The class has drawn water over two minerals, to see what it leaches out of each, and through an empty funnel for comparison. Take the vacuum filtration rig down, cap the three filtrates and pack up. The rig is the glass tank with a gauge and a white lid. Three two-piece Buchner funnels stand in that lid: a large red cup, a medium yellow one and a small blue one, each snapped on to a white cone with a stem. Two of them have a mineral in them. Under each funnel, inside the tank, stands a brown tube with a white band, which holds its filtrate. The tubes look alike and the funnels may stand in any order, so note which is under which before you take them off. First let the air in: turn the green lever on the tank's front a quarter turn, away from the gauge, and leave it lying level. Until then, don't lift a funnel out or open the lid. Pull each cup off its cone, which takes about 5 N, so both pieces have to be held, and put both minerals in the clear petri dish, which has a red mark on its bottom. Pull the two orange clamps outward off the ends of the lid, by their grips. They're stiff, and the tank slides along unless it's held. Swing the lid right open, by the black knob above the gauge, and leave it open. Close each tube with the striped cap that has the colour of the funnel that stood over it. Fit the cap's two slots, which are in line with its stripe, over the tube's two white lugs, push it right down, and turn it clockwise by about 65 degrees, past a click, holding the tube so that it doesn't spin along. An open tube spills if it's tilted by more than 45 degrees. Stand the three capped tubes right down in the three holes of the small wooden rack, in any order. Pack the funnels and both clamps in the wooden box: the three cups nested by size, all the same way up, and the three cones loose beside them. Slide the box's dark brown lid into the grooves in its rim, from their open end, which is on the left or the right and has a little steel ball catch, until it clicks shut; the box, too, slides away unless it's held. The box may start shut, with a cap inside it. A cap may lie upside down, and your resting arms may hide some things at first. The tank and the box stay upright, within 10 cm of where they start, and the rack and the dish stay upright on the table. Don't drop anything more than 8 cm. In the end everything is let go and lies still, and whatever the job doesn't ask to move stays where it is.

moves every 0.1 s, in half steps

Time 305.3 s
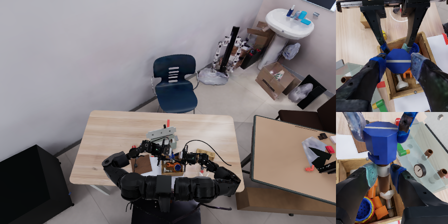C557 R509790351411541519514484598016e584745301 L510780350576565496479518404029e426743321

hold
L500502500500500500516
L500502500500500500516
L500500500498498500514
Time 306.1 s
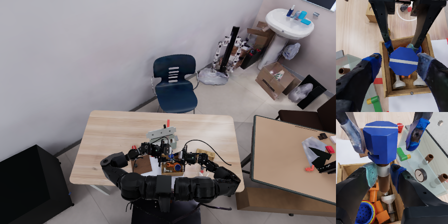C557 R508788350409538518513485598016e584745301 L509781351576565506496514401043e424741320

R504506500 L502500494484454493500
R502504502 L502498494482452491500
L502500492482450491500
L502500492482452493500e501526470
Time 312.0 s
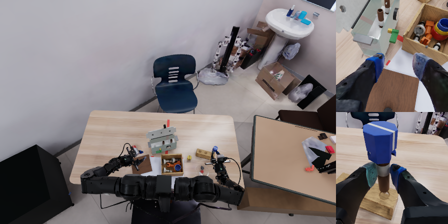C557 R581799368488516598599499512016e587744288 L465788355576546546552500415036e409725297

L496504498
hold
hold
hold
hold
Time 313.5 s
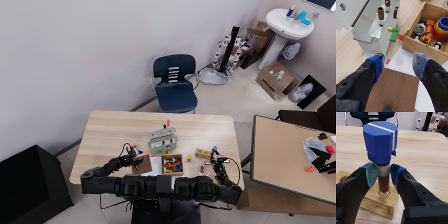C557 R581803368488516598599501512016e584748289 L465789355575547546552500415036e409724297

R500538498
R502538500
R502538500
R502538500
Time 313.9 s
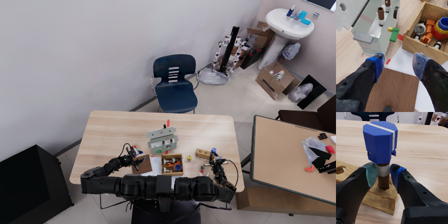C557 R580809368488516598599501512016e579753292 L465789355575547546552500415036e409724297

R504530498
R504522498
R504512500
R502506500
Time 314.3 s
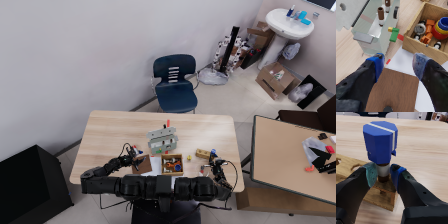C557 R581813368488516598599501512016e575757295 L465789355575547546552500415036e409724297

hold
hold
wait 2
R500500500500500500514
R498500500500500500514
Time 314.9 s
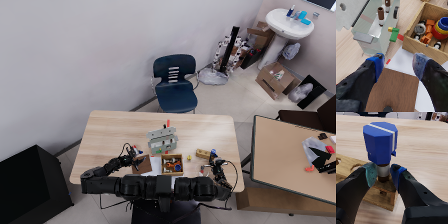C557 R581813368488516598599501512022e575757295 L465789355575547546552500415036e409724297

R498500500500500500512
hold
hold
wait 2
R505496486
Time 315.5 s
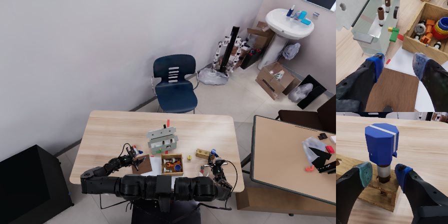C557 R580813368488516598599501512029e576756294 L465789355575547546552500415036e409724297

R509490472500502498500
R505480444496502496500
R493472426494500498500
R447460438482494497500
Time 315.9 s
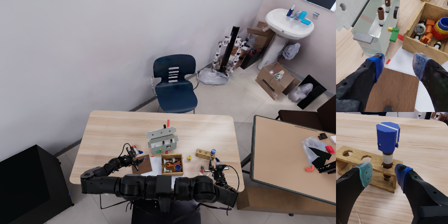C557 R579810357489521597599499512029e583749287 L465789355575547546552500415036e409724297

R406454460472492495500
R376448496468490497500
R362452514464490498500
R357458532466490498495
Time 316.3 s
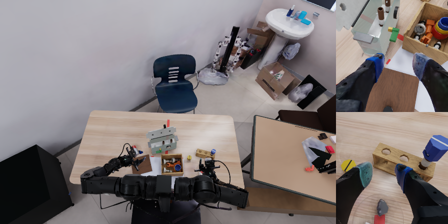C557 R559803356486544589598496517029e589740285 L465789355575547546552500415036e409724297

R364462546472490497495e485532523
R376470556472492497500e468556535
R381472561474492497500
R385472569476492495500
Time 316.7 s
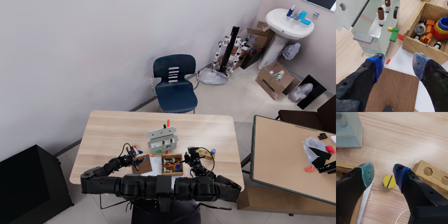C557 R534799366483564575597497524025e582748295 L465789355575547546552500415036e409724297

R381480563472492495500
R383482565470492493500e402550602
R387486565470490491500e386536599
R387490563468492493500
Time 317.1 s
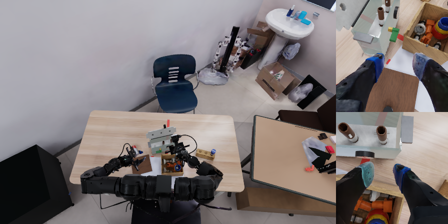C557 R511797376482580557595499532025e564757314 L465789355575547546552500415036e409724297

R391492565468494491500
R412492552474496493500
R435498535480496493500e410476546
R475502519488500495500e453488518
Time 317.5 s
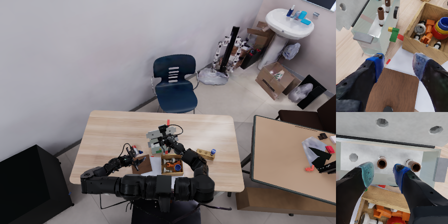C557 R494796385484589542593500536025e545753328 L465789355575547546552500415036e409724297

R494504506494502500500
R504500504
R504500502
hold
hold
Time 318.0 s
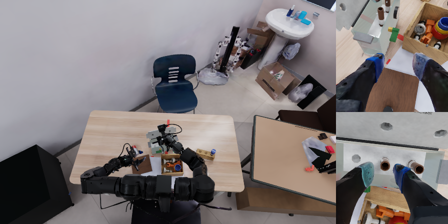C557 R493796385484590541593500536025e543753329 L465789355575547546552500415036e409724297

hold
hold
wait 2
R502510498
R502520498
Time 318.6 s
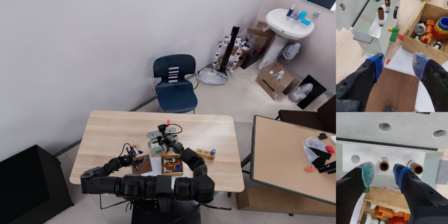C557 R494796386484590541593500536025e543753329 L465789355575547546552500415036e409724297

R502538496
R500548496
R498546494
R496536494
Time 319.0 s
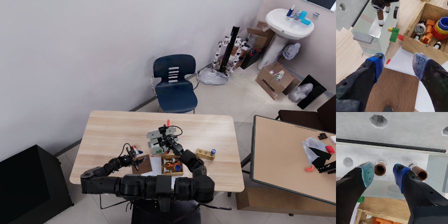C557 R494804386484589542594500535025e542754327 L465789355575547546552500415036e409724297

R500524492
R498510494
R496500498502500500476
R496500498502500500476
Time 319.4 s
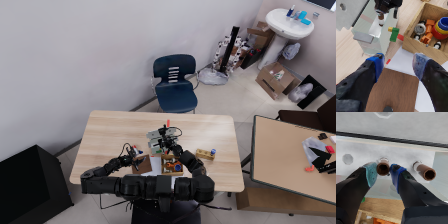C557 R494806385483590541593501536016e541755326 L465789355575547546552500415036e409724297

R498500500500500498485
R498500500500500498485
R500500500502500500485
hold
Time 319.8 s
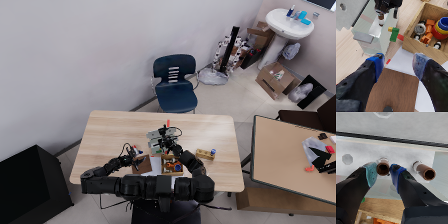C557 R494806385484590541593501536016e541755326 L465789355575547546552500415036e409724297

hold
hold
hold
R502492502 L524498495508498500500
R504486500500502500490 L548496488514498499500
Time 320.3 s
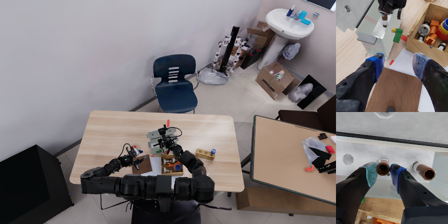C557 R494806385483589541593501536016e541755326 L466788355573546550554505416036e410726297

R504474500 L593496468524498497500
R502464500 L622494460534496494500
R502458504 L636492452532498491500
R502458502 L626492456530496493500e537596482
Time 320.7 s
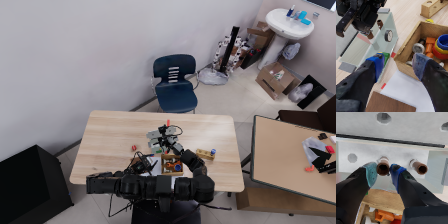C557 R494800385484590541594501535016e543754327 L487788349571533562557525422036e412735297

R502458502 L583494472518498493500e531572477
R500458502 L543494486508496492500
R500458502 L512498497
R500458500500498498490 L510500498
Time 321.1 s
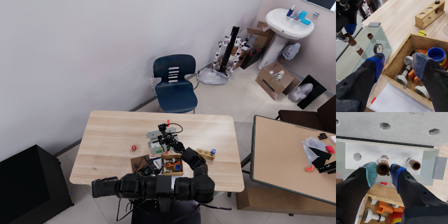C557 R494792385484590541594500535016e544752329 L495787346571527565559528424036e416743295

R502454500500484498490 L504500500
R500450500500472500490 L504498500
R500448500500464500490
R500446502500460500490
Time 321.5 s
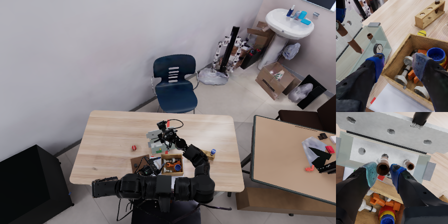C557 R494783384477590537585500553016e547748332 L495787346571527565559528424036e416743295

R502444502500458500490
R504444502500460500490e529454525
R502456502502468500490e525456523
R506468506504476498490
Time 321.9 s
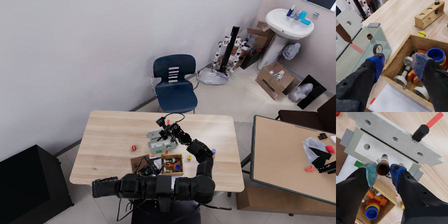C557 R494773385467589531569501572016e552741336 L496787346571526565559528424036e416743295

R505486482502488500490
R508494464502496502490
R511502433506498510490e557512471
R516510413509496514490e574518457
